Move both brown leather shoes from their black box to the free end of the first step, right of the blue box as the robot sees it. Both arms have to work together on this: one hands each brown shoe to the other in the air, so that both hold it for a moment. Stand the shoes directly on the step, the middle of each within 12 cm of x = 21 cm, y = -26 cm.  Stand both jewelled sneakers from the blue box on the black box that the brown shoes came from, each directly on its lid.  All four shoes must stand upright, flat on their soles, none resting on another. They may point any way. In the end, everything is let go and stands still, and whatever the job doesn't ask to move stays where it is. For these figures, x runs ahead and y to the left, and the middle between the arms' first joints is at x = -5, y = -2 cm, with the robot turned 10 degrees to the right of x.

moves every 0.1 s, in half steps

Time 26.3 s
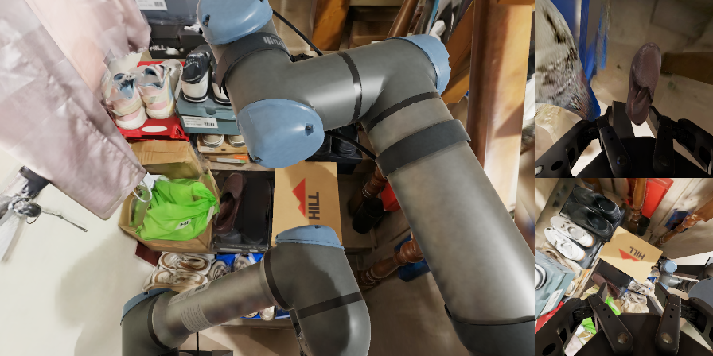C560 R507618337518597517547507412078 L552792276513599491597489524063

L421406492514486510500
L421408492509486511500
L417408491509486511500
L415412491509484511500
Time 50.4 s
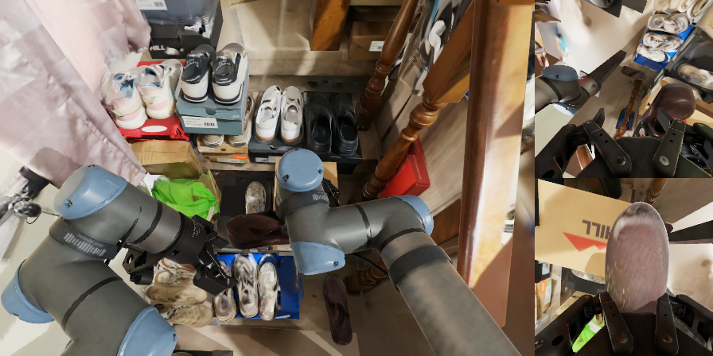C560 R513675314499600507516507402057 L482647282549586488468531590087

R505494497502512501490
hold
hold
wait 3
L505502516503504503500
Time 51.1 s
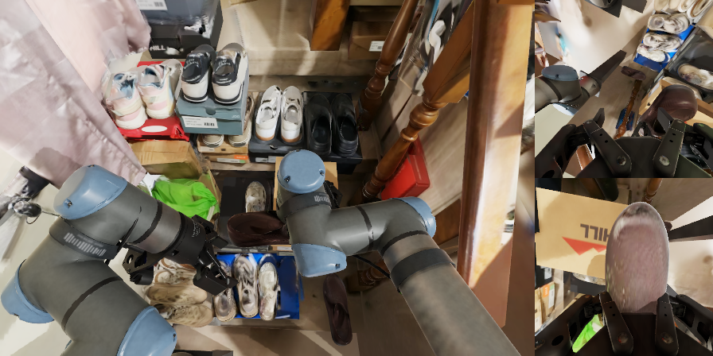C560 R514675314500600507514507401057 L482647282549586488468531590087

L521508561514512509500
L543516618528524517500
L562526653537532524500
L567530650534532525500
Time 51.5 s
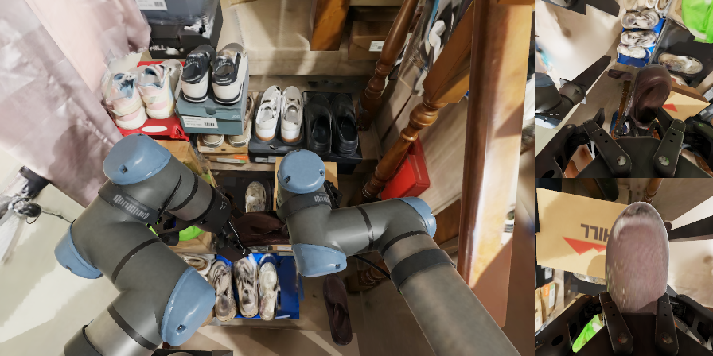C560 R514675314500600507514507401057 L489651302538592497479512597087

L551524608524524518500
L526512552512512508500
L507502513
hold
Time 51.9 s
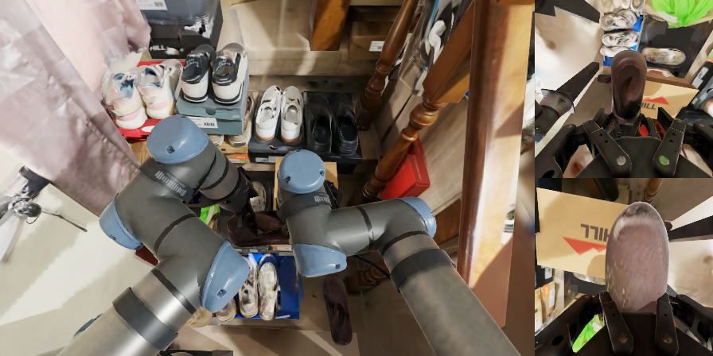C560 R514675314500600507514507401057 L494653312533595501486504599087

hold
hold
R494480500
R485460500
R482444499
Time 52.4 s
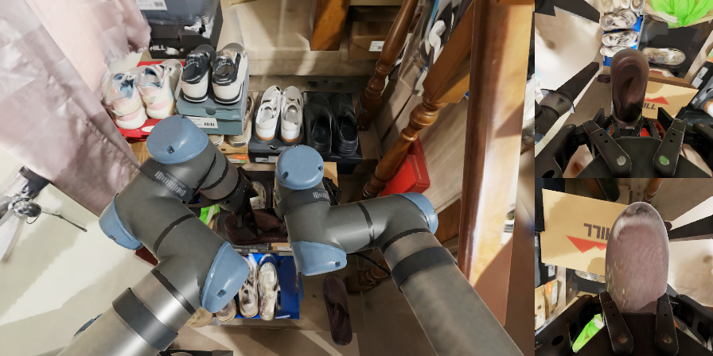C560 R512670314500600508514508401057 L494653312533595501486503599087

R482446499
R482446499
R482448499
R488468498
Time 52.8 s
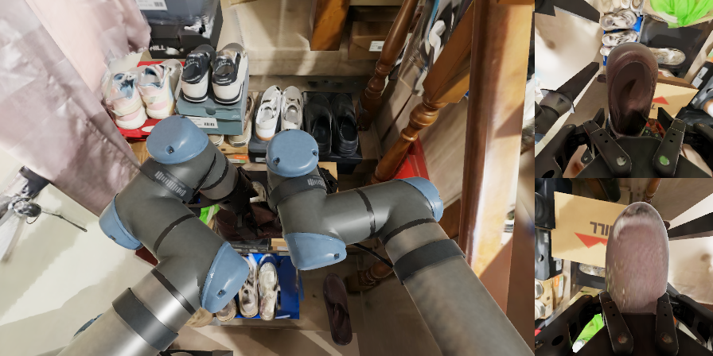C560 R509661314500600508514508401057 L494653312533595501486503599087

R496486499
hold
hold
L500500500500500500460
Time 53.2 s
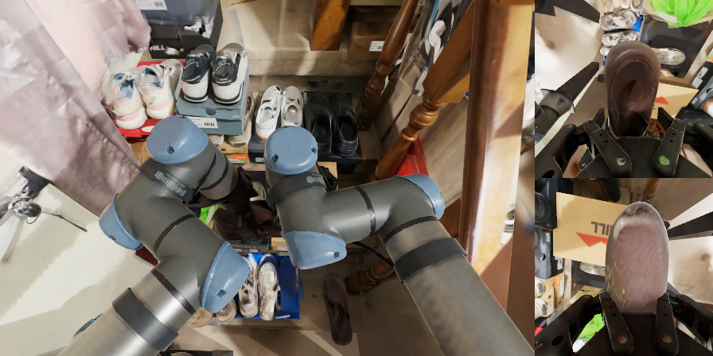C560 R508660314500600508514508401057 L494653312533595501486503599087

L500500500500500500460
L500500500500500500460
L500500500500500500460
L500500500500500500460
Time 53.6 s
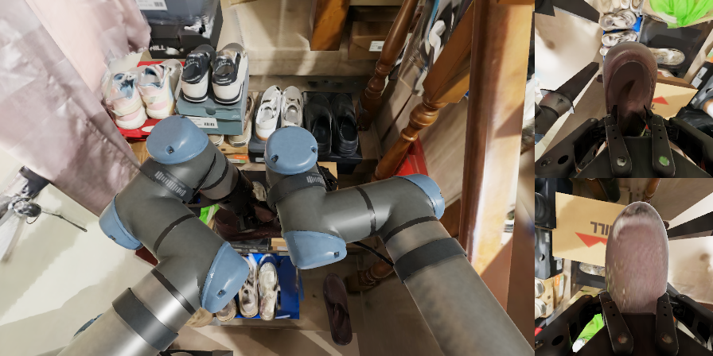C560 R509660314500600507514507401057 L494653312533595502486503599044

L500500500500500500460
L501500498500500500460
L501500498500500500460
R499500502500500500522 L501500498498500499460
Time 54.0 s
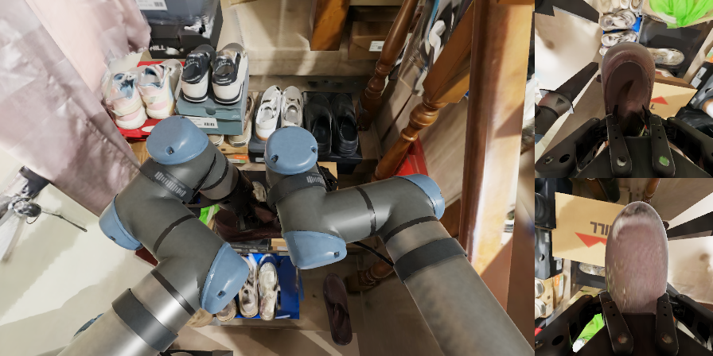C560 R509660314500600507514507401057 L494653312532595502486503599042

R499500502500500500522
R499500502500500500522
R500500500500500500515
R499456497
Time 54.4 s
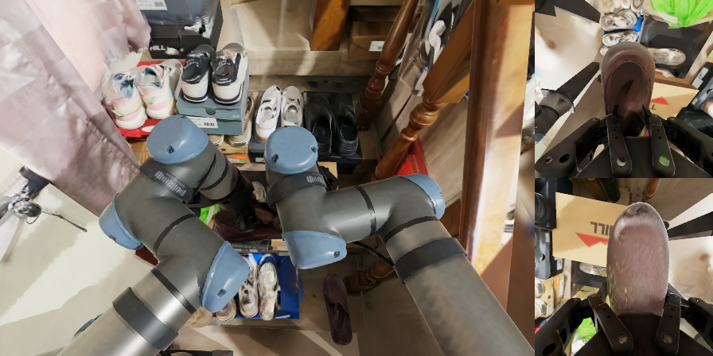C560 R509660314500600507514507401078 L494653312533595501486504599042

R500412494
R498382506501494496500
R499388518500490492500
R497398545502480486500
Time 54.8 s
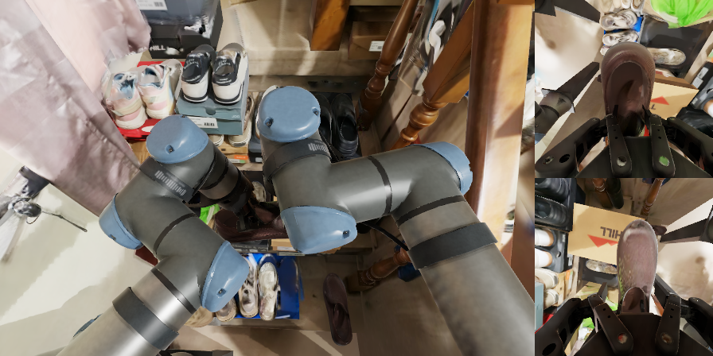C560 R508640316502600508518508402078 L494653312533594501486504599042

R496404560503476482500
R495418572504470480500
R494422574505470478500
R495432578506468479500
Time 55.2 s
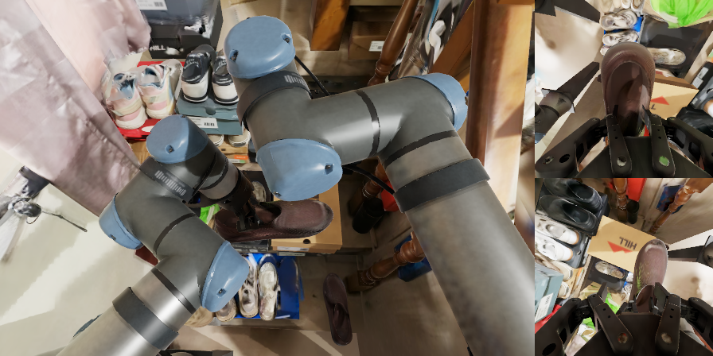C560 R508624329513598513536507407078 L494653312533594501486504599042

R495434578508468480500
R497462549504480487500
R498484520502492494500
R498504499
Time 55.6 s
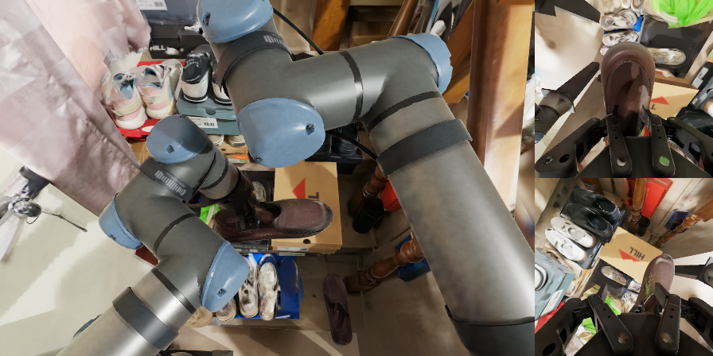C560 R507617337519597517547507412078 L494653312533594501486504599042

hold
hold
hold
L518514497500502500490
L563550486499510502490
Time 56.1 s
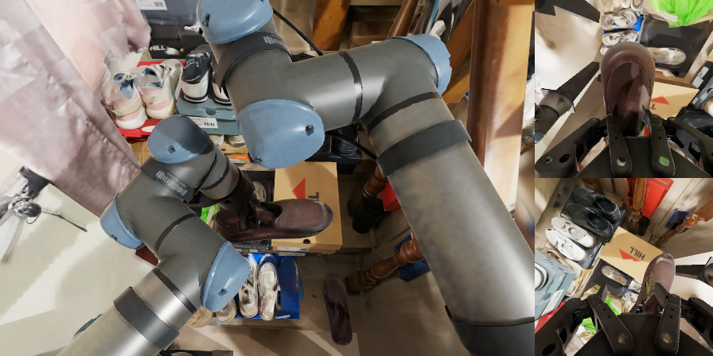C560 R507617337518597517546507412078 L495653312533594501486504599042

L623602461499522504490
L668650422498532508490
L686680379498538508490
L677692341499540510490
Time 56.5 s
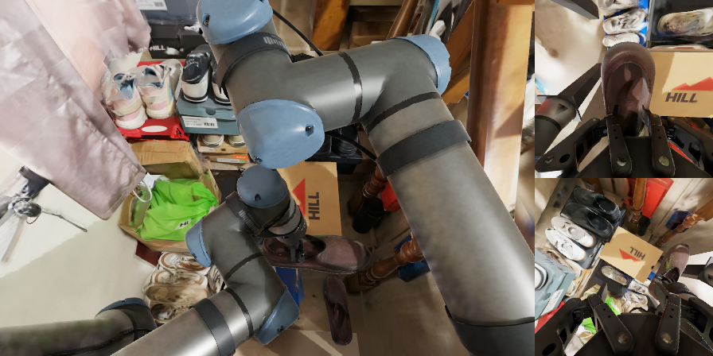C560 R507618337518597517546507412078 L525680297529596494507505600042

L644684318500540508490
L604662319501536509490
L562628346500530506490
L532582397501520504490
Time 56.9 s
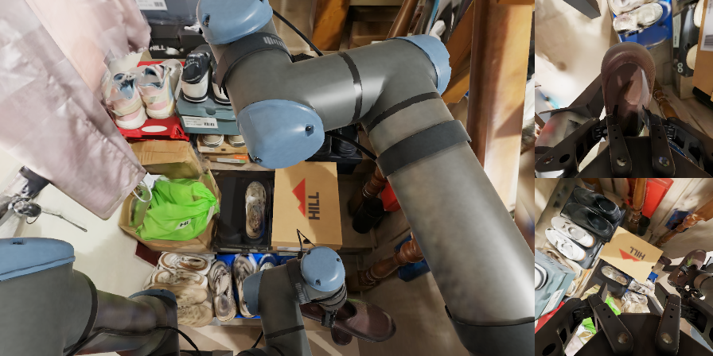C560 R507618337518597517546507412078 L543708267522597488528505596042

L508538452499508502490
L501510490
hold
hold
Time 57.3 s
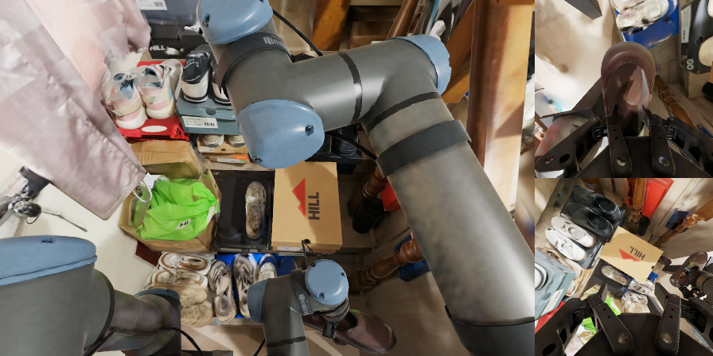C560 R507618337518597517546507412078 L544710263521597488530506595042

hold
L502502501502502501490
L510512503502508501490
L521526506503516503490
L534544513503524505490
L543560517502530507490
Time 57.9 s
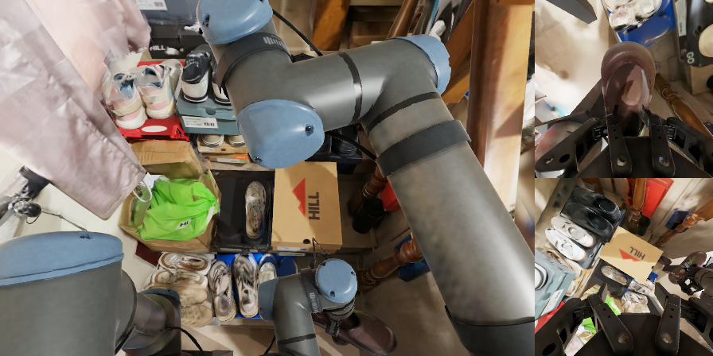C560 R507618337518597517546507412078 L548716265518598487540505592042

L547578523502536507490
L551596524501542509490
L551614526500546508490
L548632527497550510490
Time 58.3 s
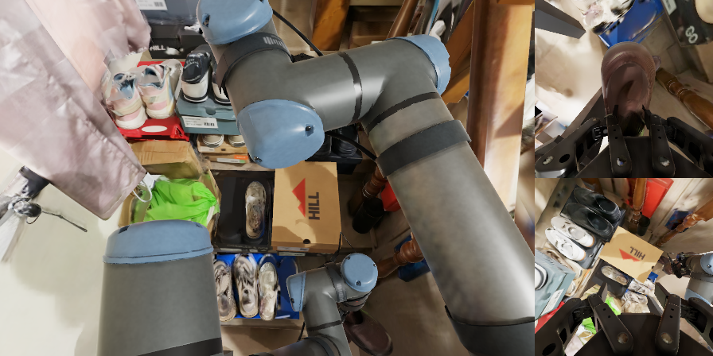C560 R507618337518597517546507412078 L557734269509598484562507578042

L539650529496552507490
L533664529495554509490
L521676527493554508490
L509682524491554508490
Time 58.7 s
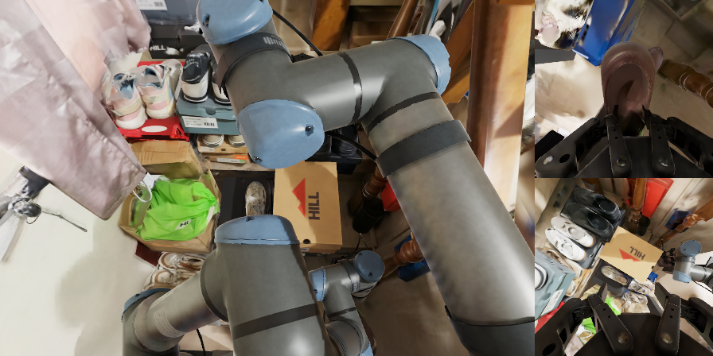C560 R507618337518597517546507412078 L563763274498598479584513553042

L492688519490554505490
L481688515488552505490
L469682511486548504490
L462670507486542504490
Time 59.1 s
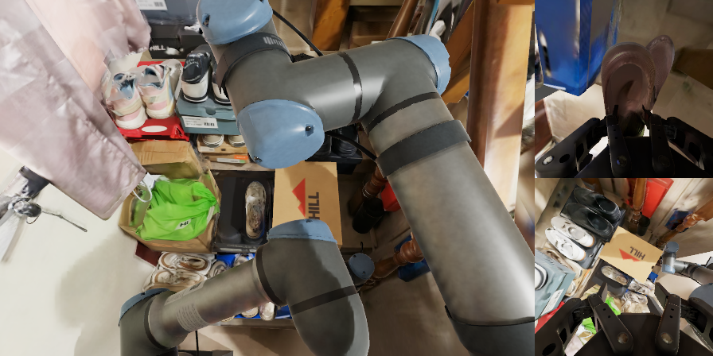C560 R507618337518597517546507412078 L560796277488596474596518523042

L455652503487538502490
L456632499489534501490
L459610498489528501490
L468582496492520500490
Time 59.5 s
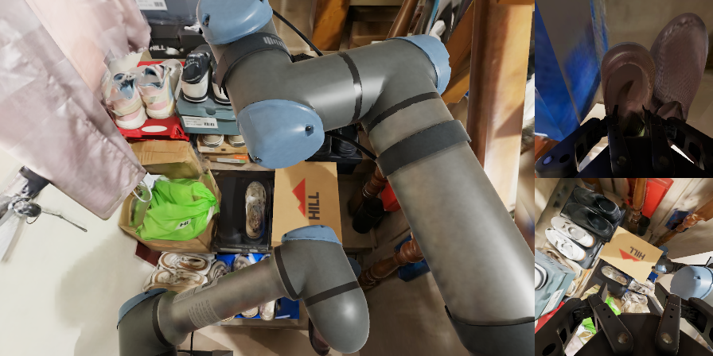C560 R507618337518597517546507412078 L553819277481594471598520502042

L478550497494512500490
L488522498
L496506499
hold
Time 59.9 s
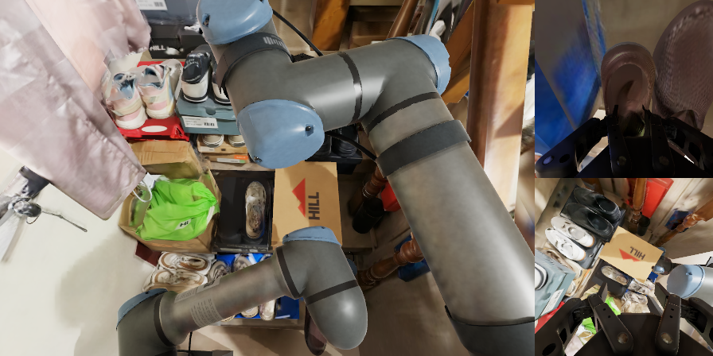C560 R507618337518597517546507412078 L551824277480593470598520498042

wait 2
L498508499500500494490
L498518499499504483490
L496522499498504479490
L496514499498504485490
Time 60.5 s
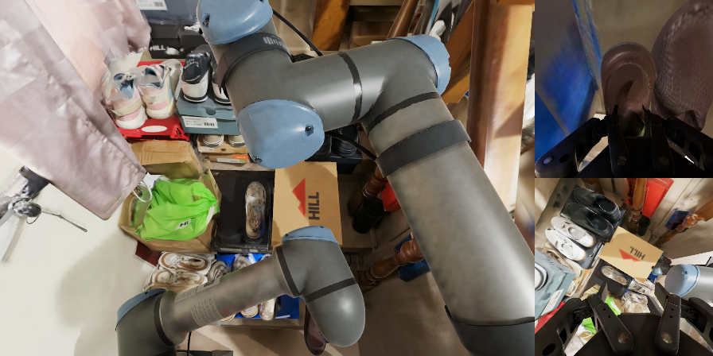C560 R507618337518597517546507412078 L550826277489595470599511496042

L498504499
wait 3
L498502499
L500504500
L500506500
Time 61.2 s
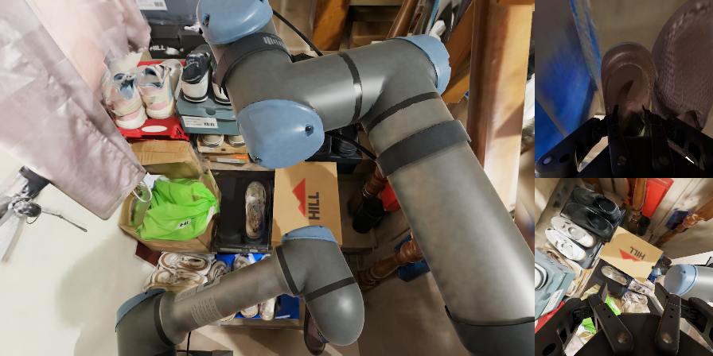C560 R507618337518597517546507412078 L550827277490595469599509495042

L500506500
L500506500
L502506501
L500500500
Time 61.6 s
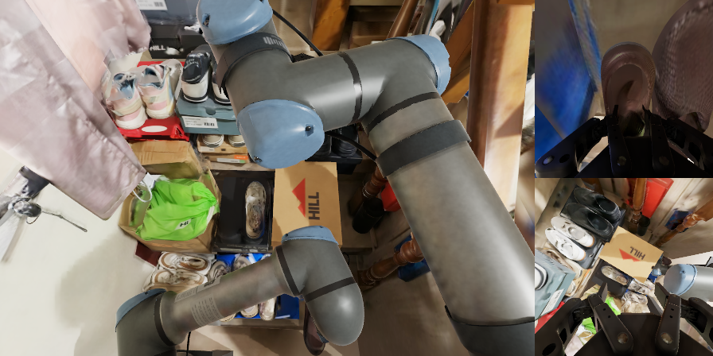C560 R507618337518597517546507412078 L550828277490595469599509495042

hold
hold
hold
hold
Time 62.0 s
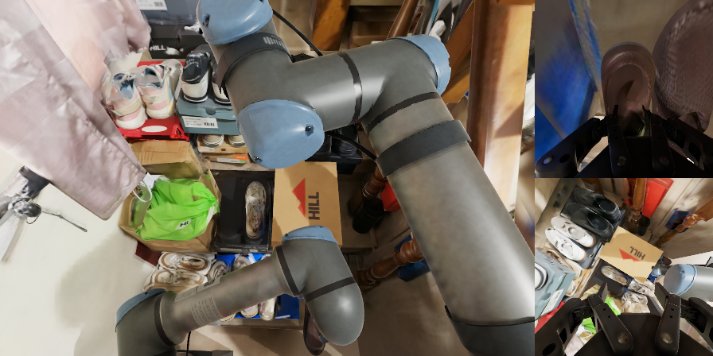C560 R507618337518597517546507412078 L550828277490595469599509495042

L500498500500500500522
L500498500500500500522
L504454493500500500522
L508410488500500500516
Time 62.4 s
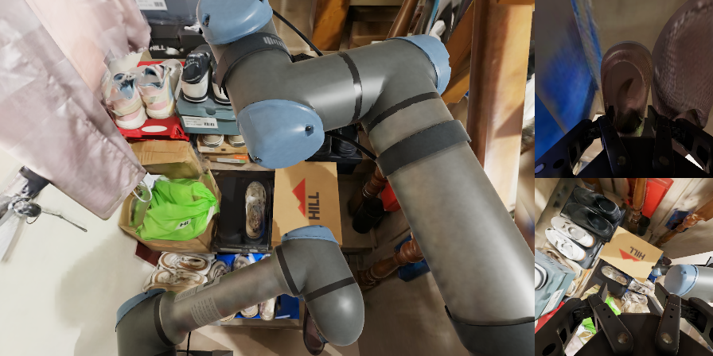C560 R507618337518597517546507412078 L550824276490595469599509495061

L495378484511494493505
L478382485521488486500
L454386492529488486500
L448388501528492490500
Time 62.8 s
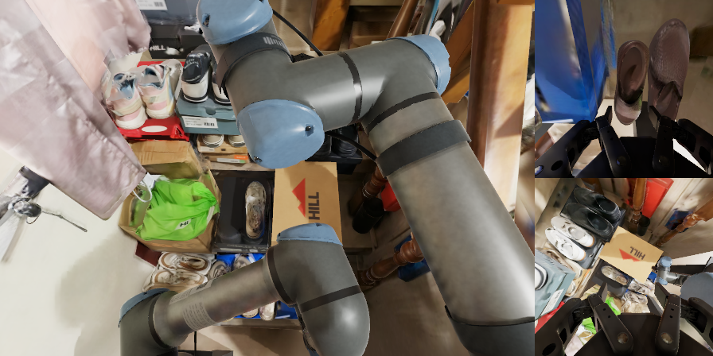C560 R507618337518597517546507412078 L545802274497598481600503502064

L433394507524496497500
L425400504520496498500
L416406501516498503500
L412410500516498503500
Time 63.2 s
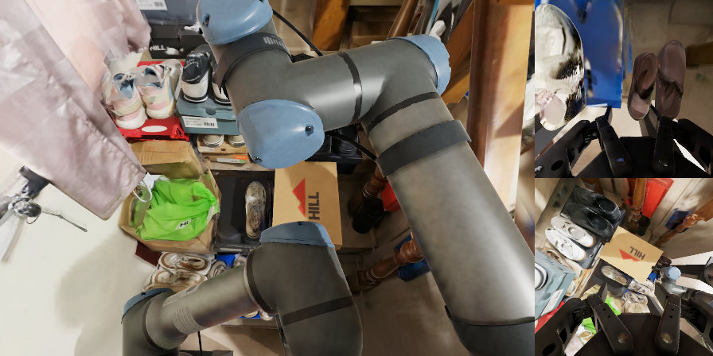C560 R507618337518597517546507412078 L533786275498600492600502504064

L408414499513500504500
L406416498511500504500
L403418497509500505500
L401420497511500505500
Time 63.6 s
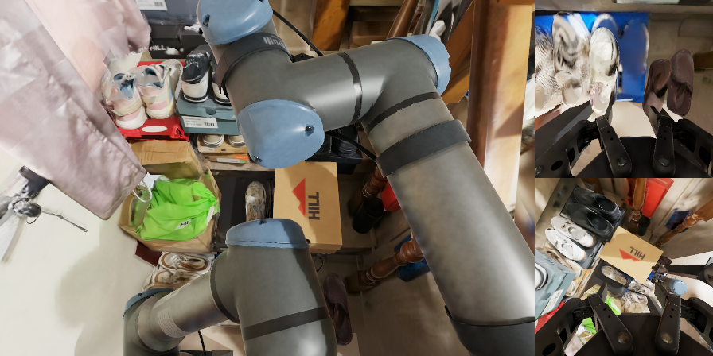C560 R507618337518597517546507412078 L513769274495600501600505504064

L399422494508500507500
L400424492508500507500
L437452495505500504500
L473480500
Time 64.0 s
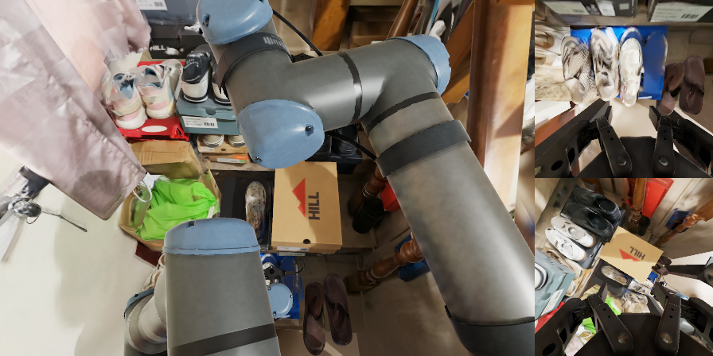C560 R507618337518597517546507412078 L498758273492600505600508504064

hold
hold
hold
L503508505
L509530518497500501500
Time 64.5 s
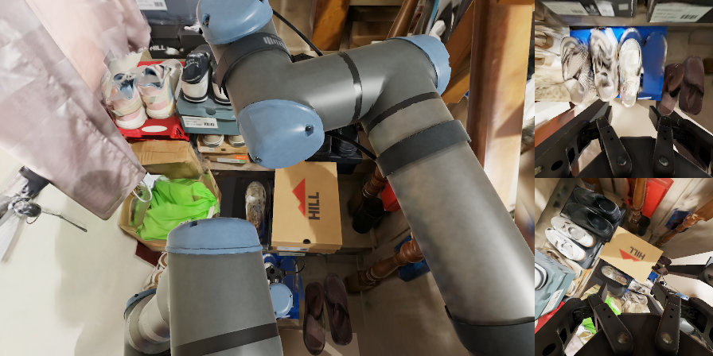C560 R507618337518597517546507412078 L499759274492600505600508504064

L515560534
L516592549494500500500
L506614554494500498500
L495628557492502498500
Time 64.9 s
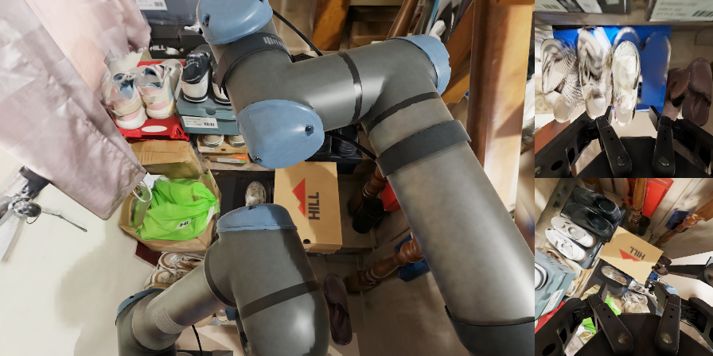C560 R507618337518597517546507412078 L501775282492600502600508504064

L483626549
L477610539496500501500
L480572523
L490534512
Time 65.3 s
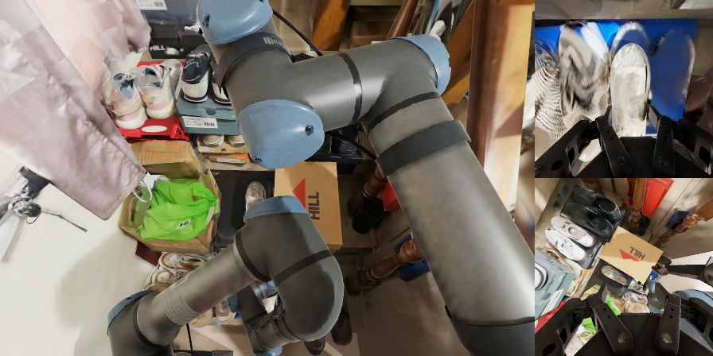C560 R507618337518597517546507412078 L498793289492600500600508503064

L497508501
hold
hold
hold
L498500499498500499460
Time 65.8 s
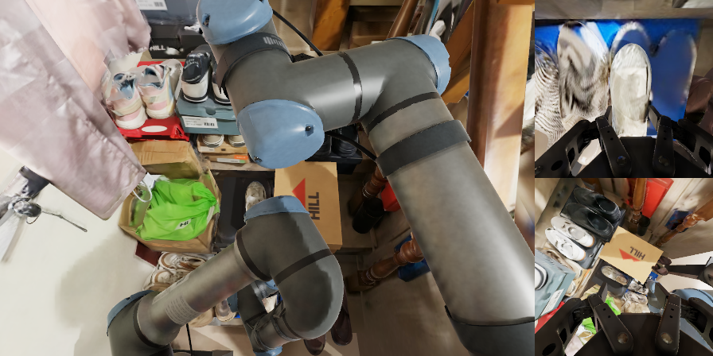C560 R507618337518597517546507412078 L498793289492600500600508503063

L498500499498500499460
L498500499500500500460
L502498501500500500460
L504498501501500498461
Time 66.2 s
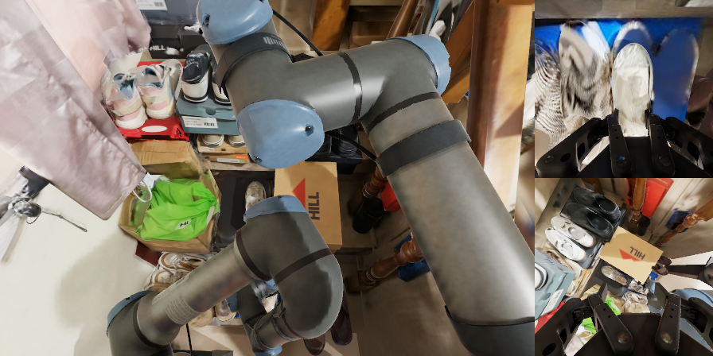C560 R507618337518597517546507412078 L497793289492600500600508503039

L504500501500500500461
L504500501501500498461
hold
hold
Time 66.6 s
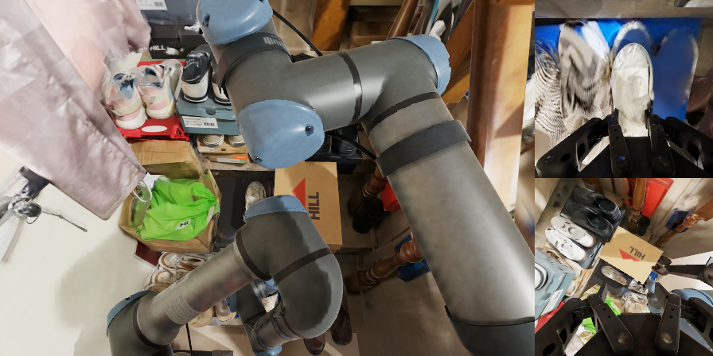C560 R507618337518597517546507412078 L497793289492600500600508503039

hold
hold
L498456485
L495414469503498497490
L487378462506500495490
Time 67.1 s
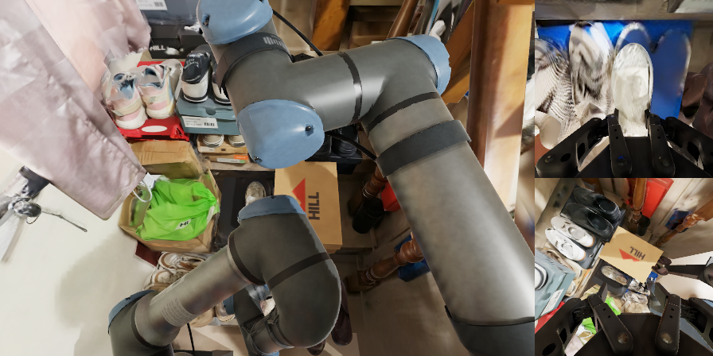C560 R507618337518597517546507412078 L496784285493600500600507504039

L482376471506504495490
L477374487506508495490
L473376494503508497490
L468378509503510497490
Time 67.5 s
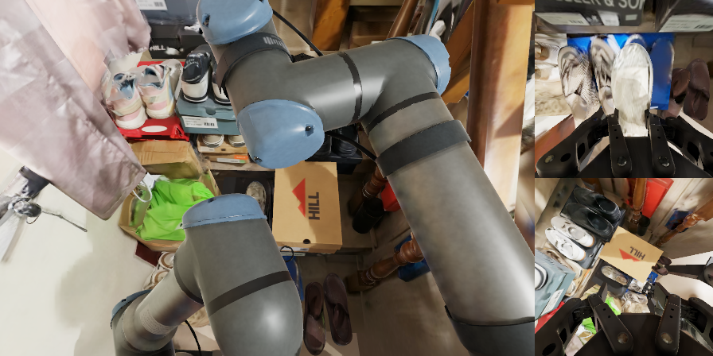C560 R507618337518597517546507412078 L492762283495600503600505500039

L466378517503510497490
L465380531503510497490
L466382536503508499490
L468386549503508499490
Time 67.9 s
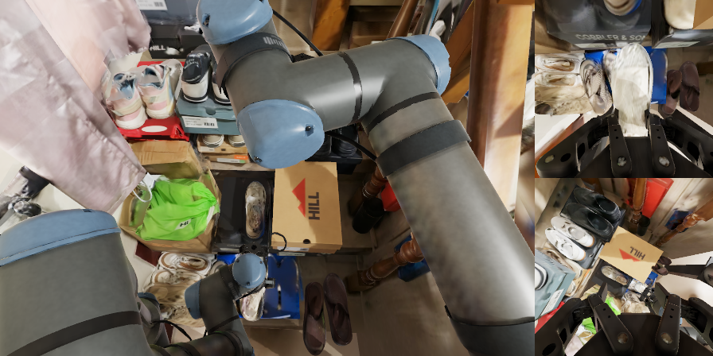C560 R507618337518597517546507412078 L485740288496600505600504494039

L471386554503506499490
L472390563
L474390565500504500490
L474396571
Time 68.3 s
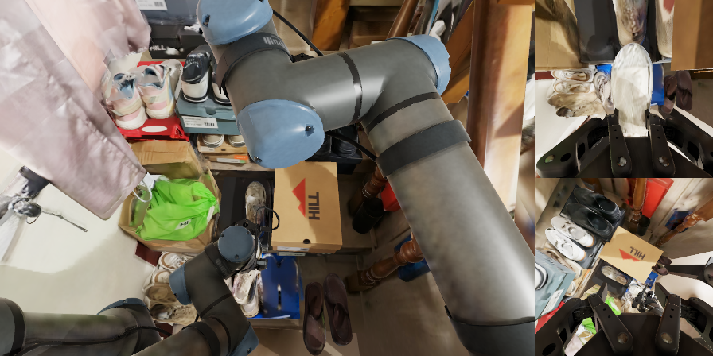C560 R507618337518597517546507412078 L480721298497600505600504491039

L475398574
L478402579502498501490
L479402581
L480404586499496502490
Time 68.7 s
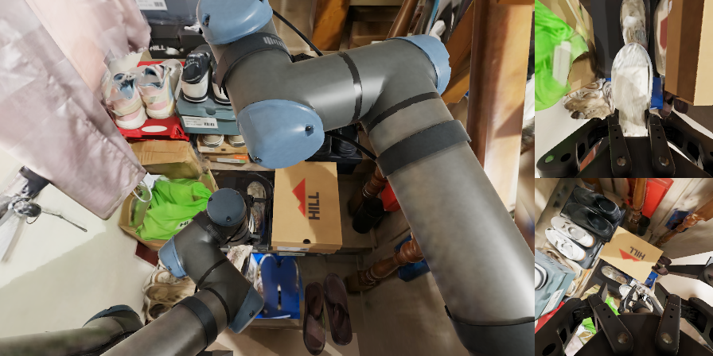C560 R507618337518597517546507412078 L476703313496600506600504492038

L481406588
L484408591499496502490
L485410590499494502490
L486412594499492504490
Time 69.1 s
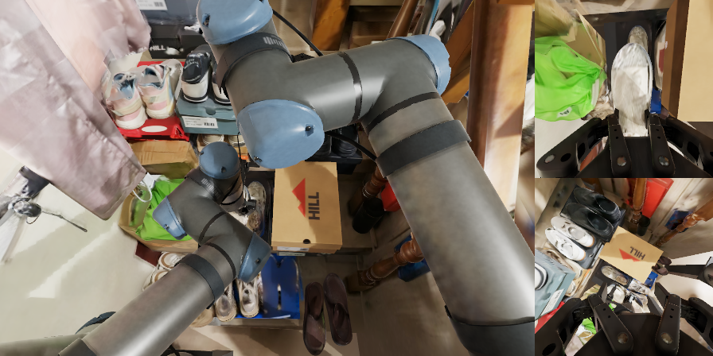C560 R507618337518597517546507412078 L473687329495600505600505495038

L488414595499492504490
L489416597499492504490
L489416597499490502490
L493446563499494502490
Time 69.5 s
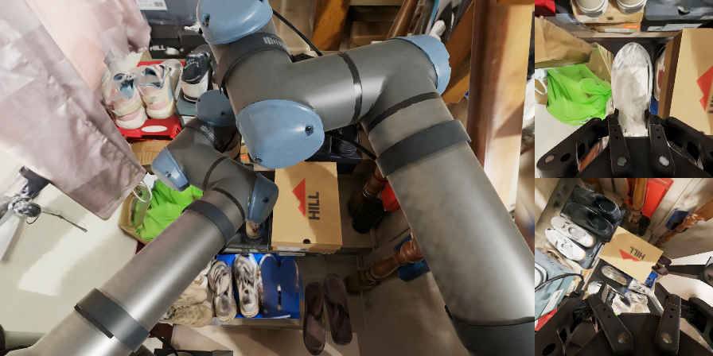C560 R507618337518597517546507412078 L471672346493600503600507500038

L496476526
hold
hold
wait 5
L501518509
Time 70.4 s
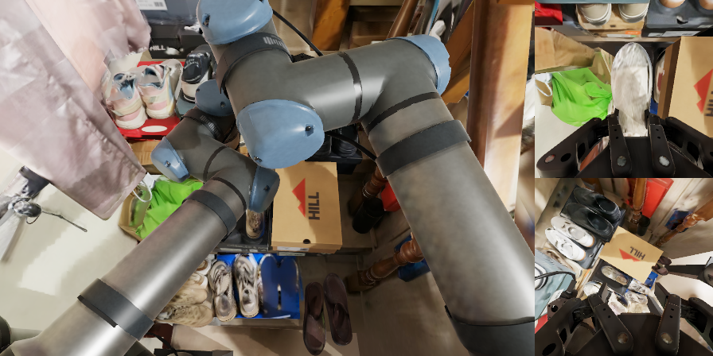C560 R507618337518597517546507412078 L471671347492600503600508500038

L505566531497502501490
L505632558497504503490
L500694573496506505490
L489732570498506506490
